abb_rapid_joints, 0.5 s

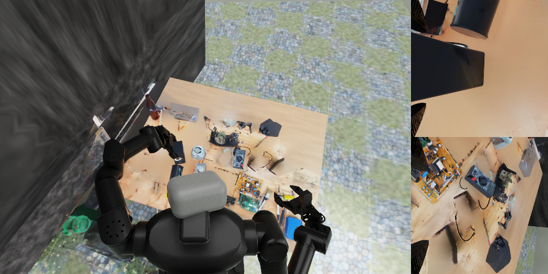R joints 39 -10 -44 -115 -6 16 59, 268 -443 175, 75 30 -58, 37 -93 0, 92. L joints -78 29 -107 -62 -138 -26 46, 527 137 117, -2 -35 -94, 99 13 -7, 92. Camera -46 -32 1394, 46 0 -89, -1 -100 0
T_ROB_R: MoveAbsJ [39.2,-10.3,-43.7,-115.3,-6.4,15.7,58.6], vmax, fine, tool0;
T_ROB_R: g_MoveTo 92.4;
T_ROB_L: MoveAbsJ [-78.1,29.1,-106.6,-62.1,-137.8,-25.7,46.3], vmax, fine, tool0;
T_ROB_L: g_MoveTo 92.4;

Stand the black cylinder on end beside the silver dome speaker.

T_ROB_L: MoveAbsJ [-83.0,33.9,-106.8,-69.3,-137.0,-28.9,47.9], vmax, fine, tool0;
T_ROB_L: g_MoveTo 92.2;
